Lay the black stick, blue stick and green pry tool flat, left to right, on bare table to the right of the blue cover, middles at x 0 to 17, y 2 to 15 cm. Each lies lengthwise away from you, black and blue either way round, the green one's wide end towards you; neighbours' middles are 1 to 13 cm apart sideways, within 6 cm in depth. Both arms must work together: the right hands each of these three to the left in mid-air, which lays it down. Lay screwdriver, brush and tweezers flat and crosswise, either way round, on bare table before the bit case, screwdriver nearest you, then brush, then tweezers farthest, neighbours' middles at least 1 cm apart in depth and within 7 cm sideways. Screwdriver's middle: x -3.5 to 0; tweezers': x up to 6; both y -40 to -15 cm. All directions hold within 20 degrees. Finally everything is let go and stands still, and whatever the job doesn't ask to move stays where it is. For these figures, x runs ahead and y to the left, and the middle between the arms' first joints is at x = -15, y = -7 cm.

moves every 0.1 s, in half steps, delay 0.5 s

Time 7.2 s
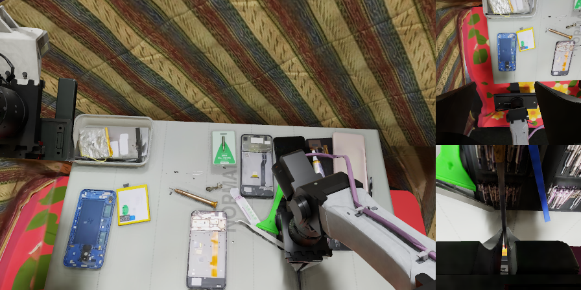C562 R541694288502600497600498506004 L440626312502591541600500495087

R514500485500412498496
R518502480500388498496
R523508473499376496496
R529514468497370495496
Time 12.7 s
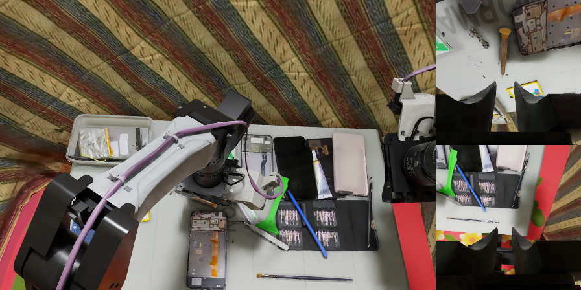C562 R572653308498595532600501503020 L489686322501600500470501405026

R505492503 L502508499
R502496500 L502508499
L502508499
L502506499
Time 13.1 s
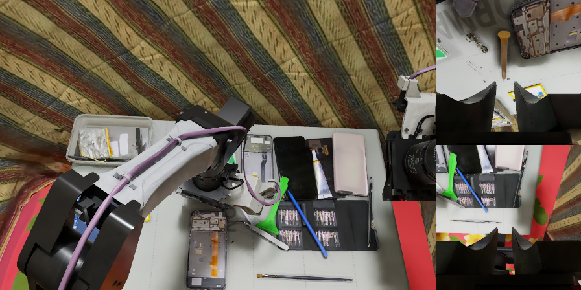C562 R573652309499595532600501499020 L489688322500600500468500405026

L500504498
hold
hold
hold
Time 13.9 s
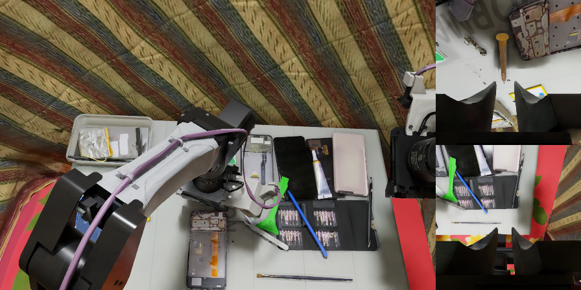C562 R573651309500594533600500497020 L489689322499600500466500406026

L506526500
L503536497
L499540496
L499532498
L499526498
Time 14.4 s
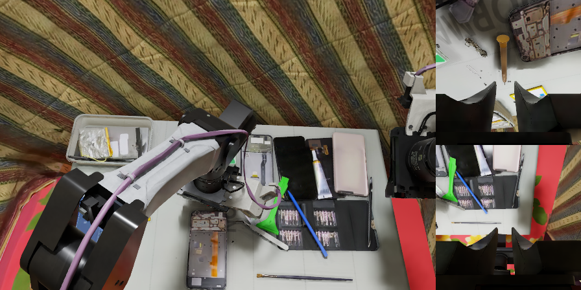C562 R573651309500594533600500497020 L490690322500600500465500406026

L498512500
L499510498
L499510498
L499510498
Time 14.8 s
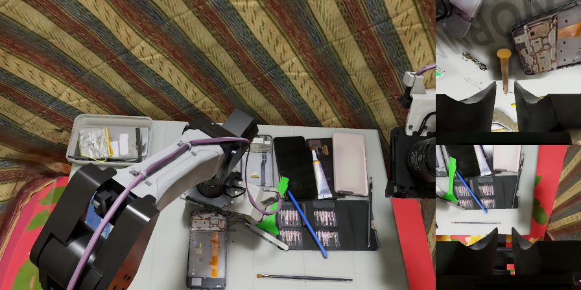C562 R573651309500594533600500497020 L490697322499600500464500407026

L499510498
L499510498
L499510498
L499510498
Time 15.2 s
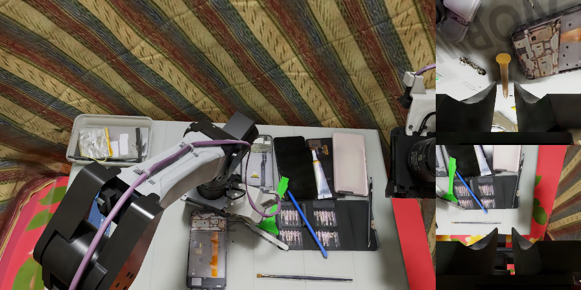C562 R573651309500594533600500497020 L490697322498600501464500407025

L499510498
L499510498
L499510498496498499474
L499510498496498499474
L497510495496498499490
L497510495496498499492
L500510494496498499492
L500510494496498499492
L500492498
L502474500
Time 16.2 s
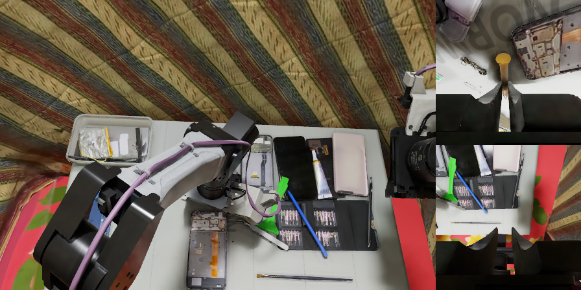C562 R573651309500594533600500497020 L490697322498600501464500407008

L503446503
L510418511
L532422510506496491492
L545434501511494488492
L575450466511488488492
L601452437509482490492
L626452413509474490492
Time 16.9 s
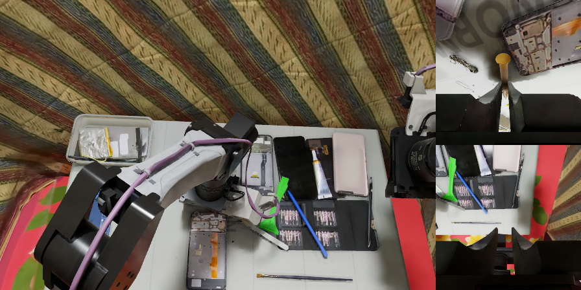C562 R573651309500594533600500497020 L488694320494600496464494407008

L635452402509466488492
L639458400509462488492
L637466395507458489492
L635476392502456492492
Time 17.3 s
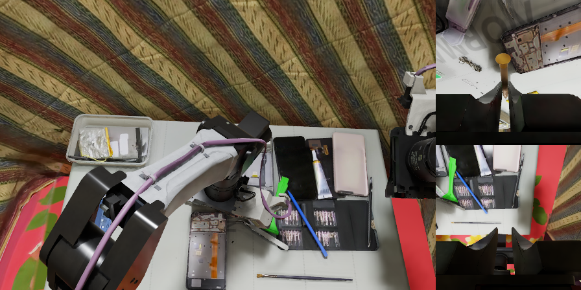C562 R573651309500594533600500497020 L497692315494600497464495407008

L634480390501456494492
L627478398502458492492
L619476407502460490492
L587488434502466490492
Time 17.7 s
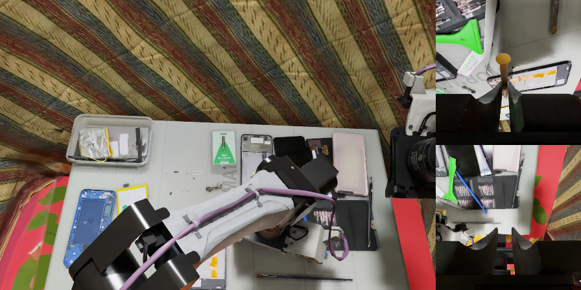C562 R573651309500594533600500497020 L518689297496600501472499404008

L563504456502472490492
L534526480500478494492
L524540494500484494492
L517528498500490494492
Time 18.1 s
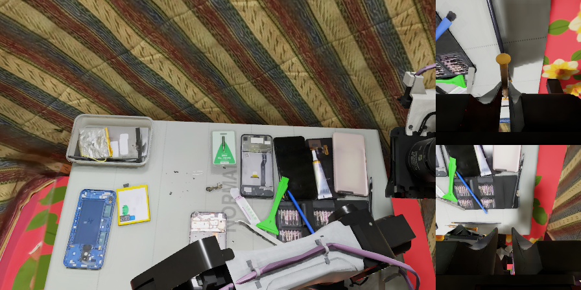C562 R573651309500594533600500497020 L538689279495600501485500401008

L503516495499494498492
L501504494
L500502494
L501502496
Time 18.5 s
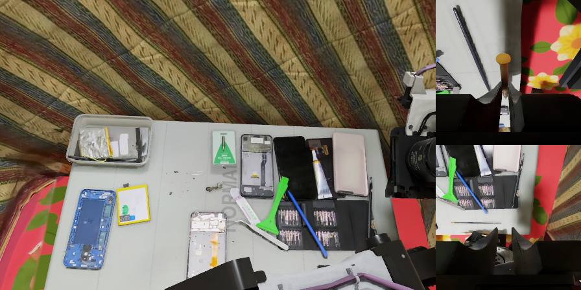C562 R573651309500594533600500497020 L545695274497600502494501400008

L501502494
L501502496
L501502496
L501502496
L501502496
L501502494499494498517
L501502496498494500517
L500502494498494500514
L500502485494496499500
L500502485494496499500
L500502485494496499500
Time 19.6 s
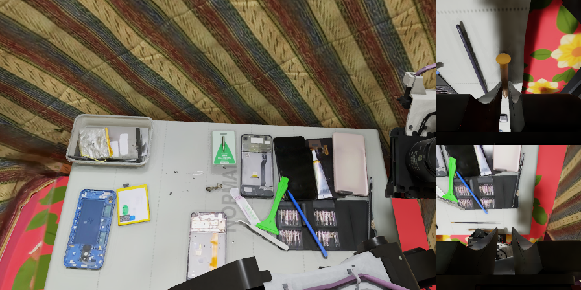C562 R573651309500594533600500497020 L545697274497600502495502400010

R489514501496494499500 L505486487494496500500
R477526502492488500500 L511468488494496500500
R443566504480470499500 L515440491495494497500
R413600511470454496500 L523412500499494489500
R394626512463444492500 L497410514500482475500
R392630509461442490500 L466418526503472466500
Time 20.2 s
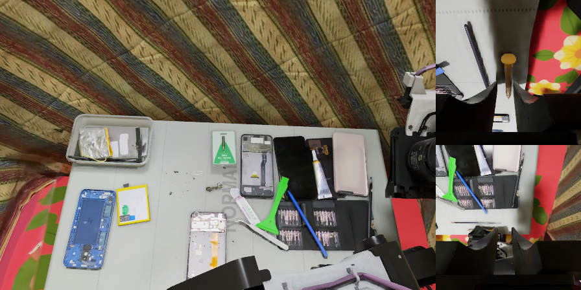C562 R573651309500595532600501497020 L546697275497600504495504400023

R405616509468448488500 L410416543504456453500
R421604509474456487500 L381406562508442444500
R455574507486472490500 L360406569511436441500
R480552507495486495500 L359414565513436441500
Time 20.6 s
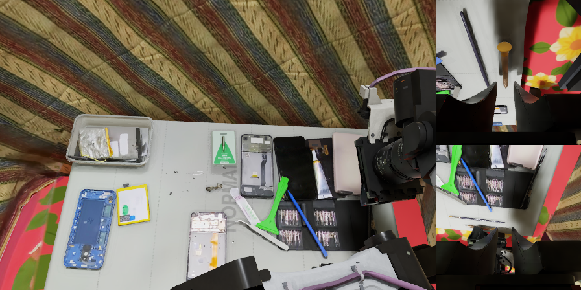C562 R561665309496599517598501518020 L545692274495600501496501400024

R496528507501494496500 L359426559516438444500
R496518507 L358432556520438447500
R497514505 L371438552523444452500
R495512505 L384442549526450457500
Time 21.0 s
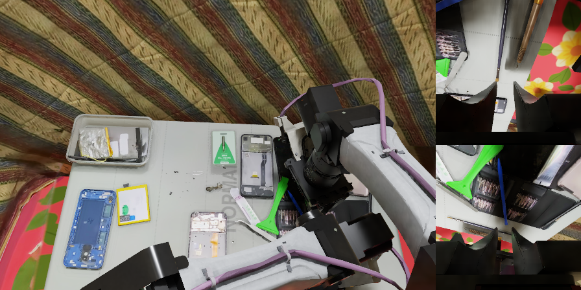C562 R547684309499600497590502543020 L526684283519598508523503403024

R495510505 L426454532519466468500
R495508505 L456466518512480478500
R495508505 L486474507506492485500
R495508505 L496478501505498489500
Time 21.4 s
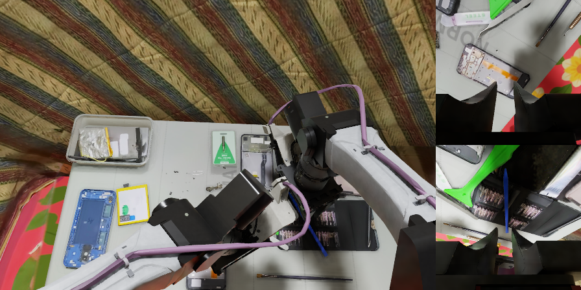C562 R547686309501600498590501544020 L501676293538588530556503417024

R495506503 L501476502506498491500
R498504501 L503476503506498491500
L501476502506498491500
L501476502506498491500
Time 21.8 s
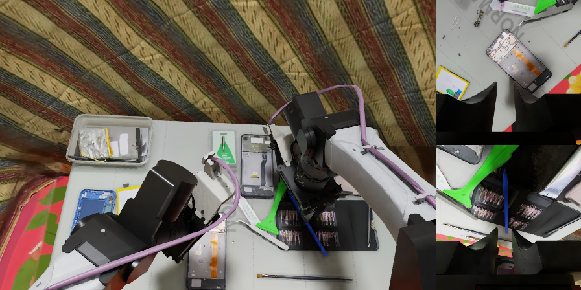C562 R547686310501600498590500544020 L490673298542581542569502427024

L501480502506498493500
L501488502
L502494500
L500496500
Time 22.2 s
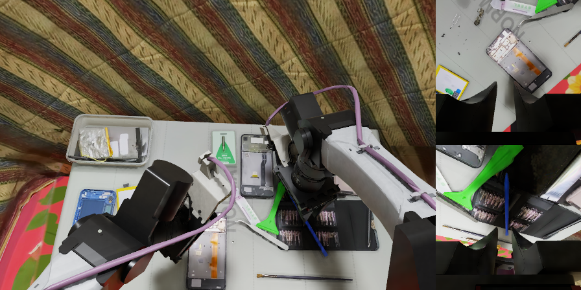C562 R546687310501600498589500545020 L490673298543580542569501427024

hold
hold
hold
hold
